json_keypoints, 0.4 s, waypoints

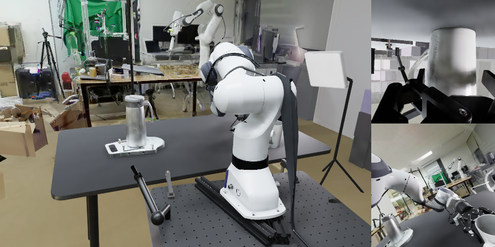R 427 -329 66, -87 -39 -30, 41 -91 -2, 88. Camera -774 403 587, 91 -22 -34, -23 -97 2
{"arm": {"points": [532.0, -283.2, 101.6, 404.9, -280.3, 67.4, 449.3, -378.7, 64.8]}}

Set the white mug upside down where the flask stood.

{"arm": {"points": [507.6, -291.7, 98.3, 380.9, -292.7, 62.9, 427.8, -390.0, 62.4]}}
